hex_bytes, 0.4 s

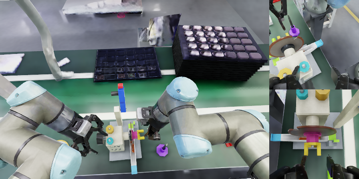R 54 608 199, -25 97 -2, -8 0 100, 43. L -134 567 134, 48 85 -19, -38 1 -92, 66. Camera 770, 0 83 56, 100 0 0

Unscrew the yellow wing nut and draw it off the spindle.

86F7B480D7FF81780061B55975084DA9CA2349A3FA
